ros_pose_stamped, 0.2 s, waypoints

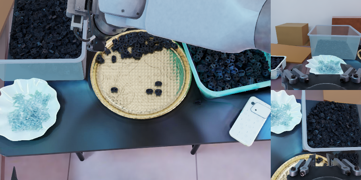R 657 -94 182, 38 25 -89, 90 -33 29, 26. L 416 194 144, 95 -18 -25, -18 -98 2, 90. Camera 165 -58 915, 40 -13 -90, -31 -95 0
right_pose: {position: {x: 0.6571, y: -0.0944, z: 0.1818}, orientation: {x: 0.782, y: 0.577, z: 0.234, w: 0.016}}
right_gripper: {position: 0.0261}
left_pose: {position: {x: 0.4164, y: 0.1944, z: 0.1442}, orientation: {x: 0.789, y: -0.067, z: 0.607, w: 0.065}}
left_gripper: {position: 0.0898}

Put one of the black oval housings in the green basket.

right_pose: {position: {x: 0.6201, y: -0.1247, z: 0.1604}, orientation: {x: 0.794, y: 0.576, z: 0.196, w: -0.018}}
right_gripper: {position: 0.0270}
